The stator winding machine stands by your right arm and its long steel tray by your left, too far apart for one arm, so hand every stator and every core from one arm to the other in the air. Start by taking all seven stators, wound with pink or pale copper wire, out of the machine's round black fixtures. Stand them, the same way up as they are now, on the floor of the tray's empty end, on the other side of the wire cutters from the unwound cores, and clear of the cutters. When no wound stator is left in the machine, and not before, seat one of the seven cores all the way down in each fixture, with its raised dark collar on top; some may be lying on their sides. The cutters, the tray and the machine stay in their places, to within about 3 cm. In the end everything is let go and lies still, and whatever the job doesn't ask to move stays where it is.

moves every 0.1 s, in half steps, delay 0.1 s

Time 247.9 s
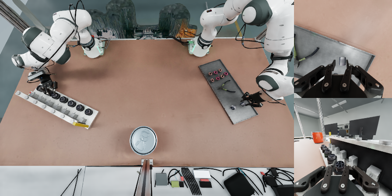C571 R302717338548520415413501451035e357628378 L696727320501600500564500423043e642589398

R499522498502496503490e520554490 L504518489
R499520498504494502490 L506516488
R499520498504494502490 L506516488
R499518498505494504490 L507514490
R499516498505496504490 L507510490
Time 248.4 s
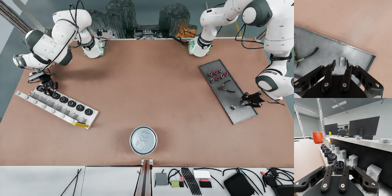C571 R303718338549520415413500450035e358632378 L696728320500600500564500423043e642590397

R499516498505498504490 L506506491
R497516500 L502502493
R497516500 L499498496
R497516500 L497496500
R497516500 L497496502
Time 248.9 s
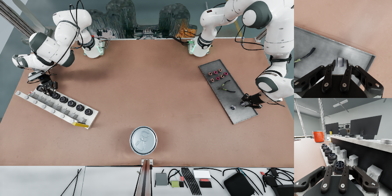C571 R303718338550521416414500449035e359634377 L697730318500600499563500422043e643592396

R497516500 L496498505
R497516500 L496498505
R497516500 L496498505
R497516500 L496498505
R497516500 L496498505
R497516500 L498498504
R497516500 L498498504
R497516500 L498496504
R497516500 L500496503
R497516500 L500496503
R497516500 L500496503
R497516500 L500496503
R497516500 L500496503
R497516500 L500496503
R497510500503500500526 L500496503500500500460
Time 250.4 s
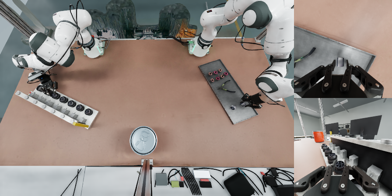C571 R303718338550521416414500449035e359634377 L696730318500600500563500422043e643592396

R497506500503500500526 L500498503500500500460
R497502500503500500526 L500498503500500500460
R498498501503500500518 L500500503500500500474
R498490507504502499506 L500498503500500500475
R499482508e516498501 L498494501500500500475
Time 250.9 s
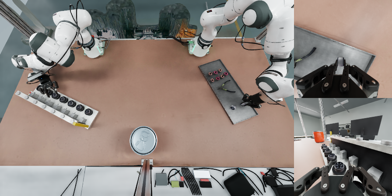C571 R303717337551521416414499448062e360634377 L696729318500600500563500422025e643591396

R500466510e521488501 L500476500
R504452512 L500458500
R522448516503500500500 L494436499
R539448518502498499500 L490420500500504500490
R570454520502494499500 L462426506502514506490
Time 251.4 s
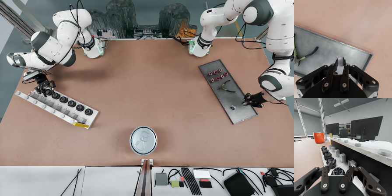C571 R302710336552522417415499447061e364633377 L696724318498600499563500423025e642589398

R596458520500492497500 L438438512503522510490
R620454519502490496500 L399456519503536518490
R635448518502488496500 L369470522503546523490
R642440518502488496500 L340476521499554531490
R645432518502488493500 L326478519495558536490
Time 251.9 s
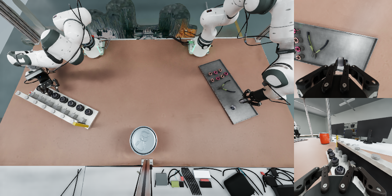C571 R320703334559524422421497439061e379631379 L679714320487599502547508412025e640582406

R643430519501488492500 L323476519490558540490
R639432520501488492500 L327474521487558540490
R635440523504488492500e578386576 L332474520485556539490
R631448524504490492500e573384583 L332472520482556539490
R631456524504490492500 L333472519479554541490
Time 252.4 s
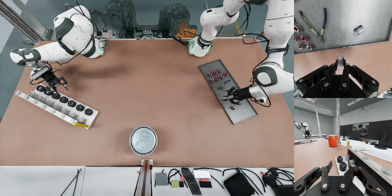C571 R346692333568524431429497429061e401622389 L644710325462592507507510401025e637577411

R632460525503490490500 L331472518477552543490
R632470528504488492500 L333474519473550543490
R629478530505488494500 L335474518471548542490
R627484532505488494500e538408599 L335474518467546543490
R626486530505488494500e529408601 L334474516467544543490
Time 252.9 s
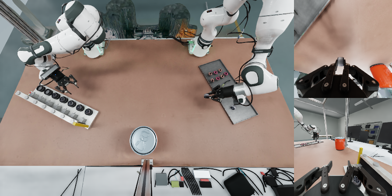C571 R372685333576524439438497422061e417613405 L608705329440579510471491405025e634576413

R625486528504488492500 L334472516465542544490
R625486528504488492500 L334474516464540545490
R622490528504488492500 L334476513461536545490
R619496525504488492500 L332482510460534546490
R618502523504490492500e492430579 L330486508458532547490
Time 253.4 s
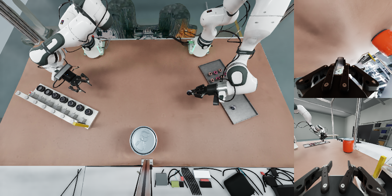C571 R398682336583525450449497414061e427606423 L574698334422561513454457422025e630576412

R617508524502490493500e487432572 L326488506458532547490
R618512523502490493500 L325488505455528547490
R621516524503488490500 L322486500454526548490
R624520521504488492500 L319484497452522549490
R623522517502486493500 L318484492453520551490
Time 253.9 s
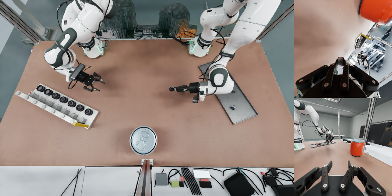C571 R422683339588524459459498409061e431602438 L541694340409539515459424450025e626580407

R624520514504486495500 L317484491452516552490
R624518514504486495500e474454522 L318482488452514552490
R622512512505486496500e472454519 L328482485455510550490
R624506511504486495500 L335482482456506548490
R624498508504486495500 L365484477464502542490
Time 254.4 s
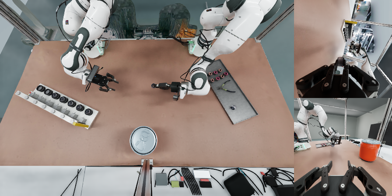C571 R447687342593524471470498405061e432601446 L508690344403516517481403483025e620589397

R624494508502486496500 L388486475472500536490
R616492507502488496500 L424490473482498526490
R608490506503490498500e474464499 L449490469489498518490
R595490503503492498500e475466494 L471490469495496514490
R584488499503494498500 L483488471498496511490
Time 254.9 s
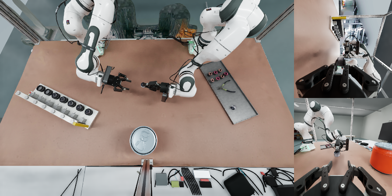C571 R471686344595524481481499402061e433601450 L491689345402504518496400500025e615598390

R574488494 L488490474502496509490
R566490490 L489492476502496509490
R558494491 L489492476503496508490
R554498492 L489492476503496508490
R542498493 L491494479502498506490
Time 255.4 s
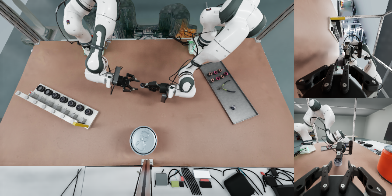C571 R486685343596523485484500401061e433602451 L490688344402502518498400501025e614599390

R534500492 L495498484
R520500493e481476482 L500500490
R510502493e481476482
R501500494
R495498494 L500498507
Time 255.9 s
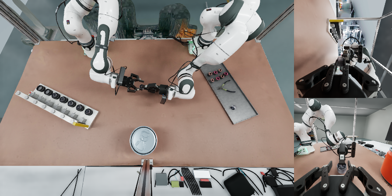C571 R493685342596523485484500401061e434602452 L489688341401499516501400500025e615602388

R492498493 L500498507
R491498494 L500500507
R491498494 L502500506
R495494496 L504502505
R497492500 L504500505
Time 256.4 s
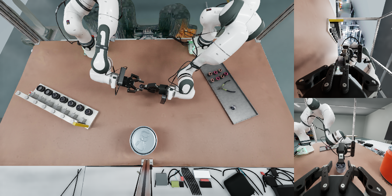C571 R492686341596524483483501401061e433602451 L489688341401499516501400500025e615602388

R497490502 L502500503
R498494504
R498500507
R498506507498496504500
R498508507
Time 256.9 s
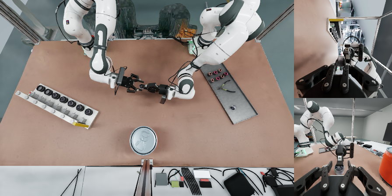C571 R492684341596521482482501402061e431598449 L489688342401499517501400500025e615602388

R496510505
R497506502
R498506501 L502502503
R498504501 L502504503
R498504501 L502504503
R498504501 L502504503
L502502503
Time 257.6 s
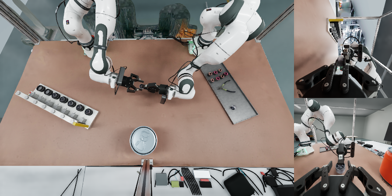C571 R492684341596522483483500401061e431598449 L489688341401499517501400501025e615601388

hold
hold
hold
hold
hold
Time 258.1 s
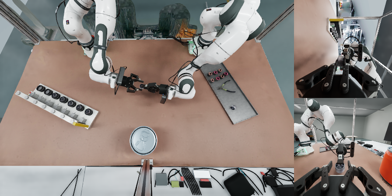C571 R492684341596523483483500401061e431598449 L489688342401500517500400500025e615601388

hold
hold
R500502500500498500460
R499502498500498500460
R499500498500498500460
R499498498500498500460
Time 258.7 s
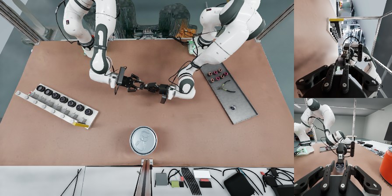C571 R492685342596523484483500401044e431598449 L489688342401500517500400500025e615601388

R502498499499500498465
R502498499500500500465
R502498499500500500465
hold
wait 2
R502498499 L499502498500498500518
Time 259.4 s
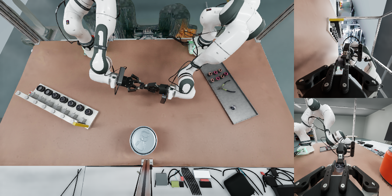C571 R492685342596523484483500401036e431599450 L489688342401500517500400500025e615601388

L499500498500498500518
R502498499 L499500498500498500518
R500498500 L500500497500498500511
R486500501 L512500496
R472500499502504499490 L522500493
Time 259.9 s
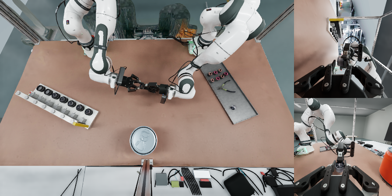C571 R492685341596523484483499401036e431599450 L489688342401500517500400500043e615601388

R430504500502510499490 L546500490
R396506502502514499490 L564498489
R356506502500518497490 L588498491502500496500
R331504503499520496490e456448475 L605498493504502492500
R318498502499522496490e449442466 L628504493507504480500
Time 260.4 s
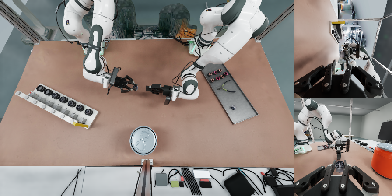C571 R477686339594525477476499403036e431598449 L497689338401502515498400500043e618599389

R316492499500524493490 L644506494510504470500
R318482495500524490490 L662510492514502462500
R320478494499524488490 L675512492515500456500
R321478493499524488490 L681516493515498453500
R323480492499524488490e424442420 L681520493514496452500
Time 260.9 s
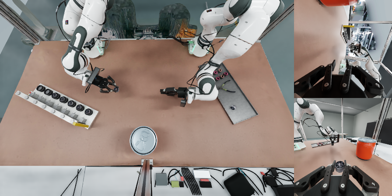C571 R441687336589527463462498408036e427595443 L526693333404523515476403493043e625589396

R324486496499524488490e419446413 L678524493512494450500
R325488498496524488490 L677528491512492450500
R326490502495524486490 L674530491512492450500
R326494506496524488490 L676530490512490450500
R328498508494524489490 L674532488512490450500
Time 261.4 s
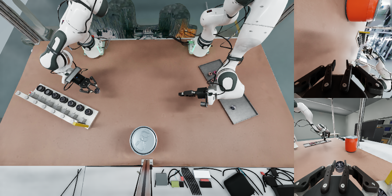C571 R409688334583527451449499414036e421594429 L558697329414549513450415484043e629581405

R328502508494524492490 L674532488511488452500
R326510509495524494490 L673534486511486452500
R326518512496522495490e396514393 L675534485511486452500
R327528514496522498490e391528390 L673536484509486453500
R326532512496520498490 L674534481508486454500
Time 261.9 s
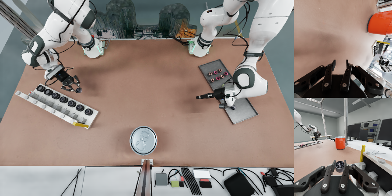C571 R371689336573524436434501425036e404595408 L596703324435576509426440471043e632577411

R327538516497518500490 L675534475506484452500
R326544519497518500490 L675534472506484452500
R324548523497518500490 L674534471505484454500
R327550526499518498490 L673536469505484454500
R325550528499516498490 L673540469504482452500
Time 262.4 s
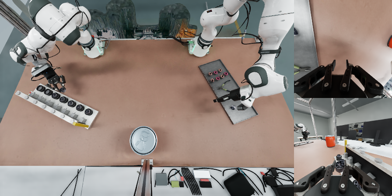C571 R335695339561523424422500437036e383603391 L631707320460592505415466459043e635577411

R325548528497516500490 L673546466504482452500
R330546524497516500490e359574464 L662548465502484456500
R333542522497516500490e365570477 L652550465501486459500
R351538515496516501490 L627548469503488465500
R364532506494516499490 L605544473503490470500
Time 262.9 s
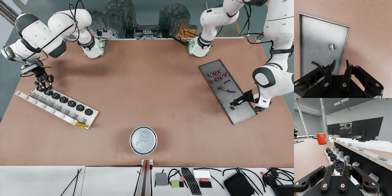C571 R302703346550525417415501448036e358615382 L663710315487599499416489448043e637578409

R396530496493514498490 L573538477503496478500
R419530489494512495490 L549532482505498484500
R449534486494508495490 L529528488504502489500
R468536484493506498490 L517524489506502491500
R479534486493506498490e485544494 L514524492505504494500
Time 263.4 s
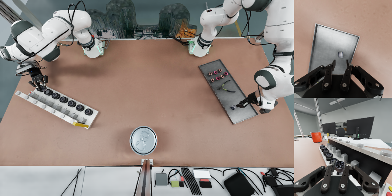C571 R286709348546525415412501453036e344623382 L674713313497600498418496443043e637581406

R485530487493506498490e491542492 L512522493505504494500
R487522490493506498490 L514524495505504494500
R488514491493506498490 L512524496506504495500
R487502490493506498490 L511522494505502496500
R489494488493506498490 L506516495
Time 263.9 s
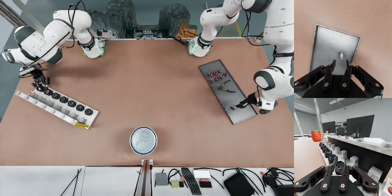C571 R285715348546525415412501453036e343629381 L675714312498600499417498444043e637582405

R488490487493506498490 L503508498
R487490490493506498490
R487490490493508498490 L500494503
R490492493493506498490 L498494504
R495496496493504498490 L498494507
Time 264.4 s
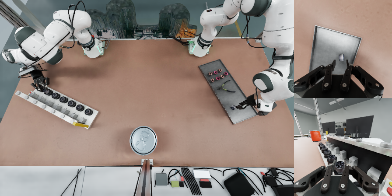C571 R284715346545524414411500453036e343630381 L676716311500600500417500444043e637584402

L498496507
L496496505
L496494505
L496494505
L497494502
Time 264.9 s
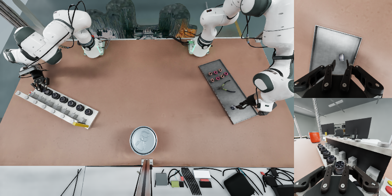C571 R283715346544522413411501455036e342630381 L676716311500600500417500444043e637584402

L497496502
L498498504
L498500504
L498500504
L498502504
L498502504
L498500504
hold
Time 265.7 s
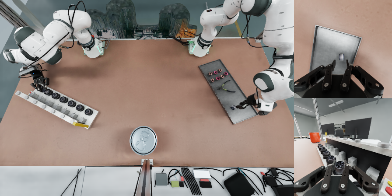C571 R283715346544522413411501455036e342630381 L675716312499600500417500444043e637583403

hold
hold
hold
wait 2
L500504497500496500500
L501506494500490500500
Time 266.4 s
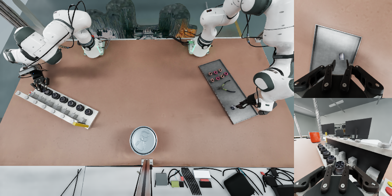C571 R283715346544522413411500455036e342630381 L675715312499600500417499444043e637583403

R500504500 L501520494500486500500
R502508499 L501534492500484500500
R500512500e508520494 L501550492499488498500
R499516498e510526493 L502562489499494498500
R497516500 L499564488
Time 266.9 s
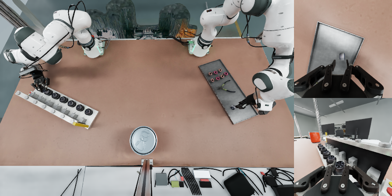C571 R284715346544521413411500455036e342630381 L676718313500600501421500438043e637584402

R498520504 L498562487
R499522506 L498550487
R499524506 L498542484
R498528507e513548490 L498534484
R498532507e512552489 L498532484
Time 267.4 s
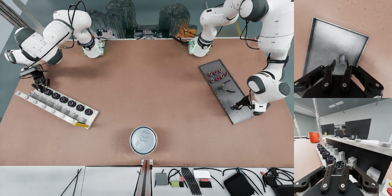C571 R284715345543520412410499456036e342631381 L676726314501600502421502438043e637587399

R500534507 L498528484
R502534506507498500490 L498524484
R502534506509498498490 L498520484
R502534506509498498490 L498518484
R502534506509498498490 L498518484
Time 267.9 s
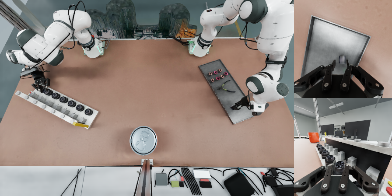C571 R283716345543519412410498456036e342633380 L675727314501600502421502438043e637588398

R502534506509498498490 L499516486
R502534506509498498490 L503512488
R502534506509498498490 L504506489
R500534507509498498490 L504500492
R500534507510496500490 L502498496
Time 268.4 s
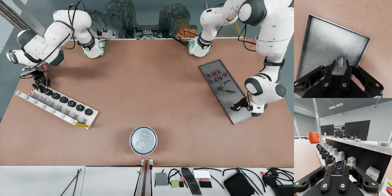C571 R283716345543518411410498456036e342634380 L675730312500600500423500436043e638589397

R500534507510496500490
R500534507513496500490 L500498503
R500534507513498500490 L498498504
R500534507511498502490 L498498504
R500534507511498502490 L498498504
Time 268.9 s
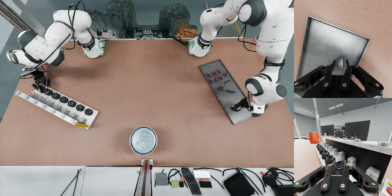C571 R283716345543518411410498456036e342634380 L675730311500600500422500437043e638590396

R500534507511498502490 L498498504
R500534507511498502490 L498498504
R500534507511498502490 L498498504
R500534507511498502490 L498498504
R500534507511498502490 L500498503
R500534507511498502490
R500534507511498502490
R500534507511498502490
R500534507511498502490
R500534507511498502490
R500534507511498502490
R500534507511498502490
R502528509511498502490
R502522509511498502490
R502510509511498502490
R503498510511498502490
R503494510510498500490
R501488512510498500490
R501488512507500500490e516506495
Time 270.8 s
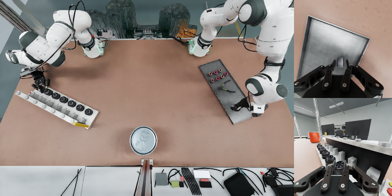C571 R283716345544520412411499455036e344635380 L675730311500600500422500437043e638590396

R500490513e512504496
R501492512
R501492512
R501490512
R498490511
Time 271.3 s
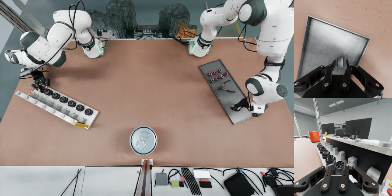C571 R284716345544522413411499455036e345636379 L675730311500600500422500437043e638590396

R500490510
R502492506
R502496503
hold
hold
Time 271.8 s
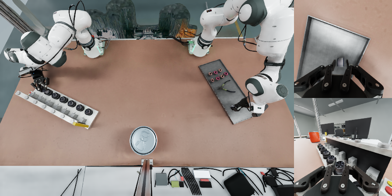C571 R283714346544522413411500455036e346636379 L675730311500600500422500437043e638590396

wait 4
R499502498
R499504498
R499508498
R499512498
R498516497
R498516497
R496516495
R496516495
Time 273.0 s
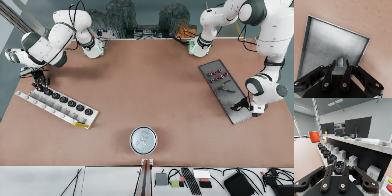C571 R284716347544523413411501455036e346636379 L675730312500600500422500437043e638590396

R495516494
R495522494
R495526496
R495528496
R494530499
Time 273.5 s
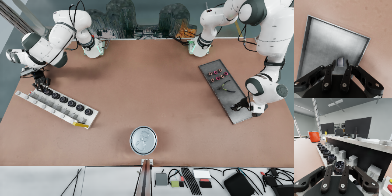C571 R284717346543522413410501456036e346637379 L675730312500600500422500437043e638590396

R494528499
R496526501
R497524500
R497522500
R497520500
